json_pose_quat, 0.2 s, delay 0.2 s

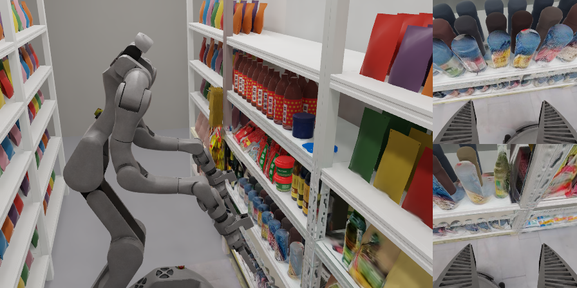R 438 -236 -175, 50 -2 -87, 0 -100 3, 119. L 430 230 -186, 47 0 -88, 0 -100 0, 119. Base. Camera 154 -1653 864, 9 93 -34, 100 -10 0
{"right": {"position": [0.438, -0.236, -0.175], "rotation": [0.014, 0.966, 0.006, 0.259], "gripper": 0.119}, "left": {"position": [0.430, 0.230, -0.186], "rotation": [0.001, 0.971, -0.001, 0.241], "gripper": 0.119}, "base": [0.000, 0.000, 0.000]}

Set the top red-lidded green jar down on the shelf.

{"left": {"position": [0.436, 0.227, -0.183], "rotation": [-0.004, 0.968, -0.005, 0.250]}, "base": [0.000, -0.001, 0.000]}
